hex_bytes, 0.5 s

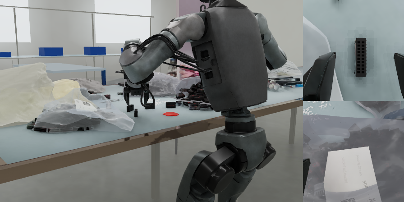R 278 57 1323, -71 60 38, 49 2 87, 82. L -49 195 1052, -1 83 56, 100 -2 5, 48. Camera 242, 0 18 98, 100 0 0

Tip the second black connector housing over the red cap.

8008008008008008000007717FC8D78138017EF90F
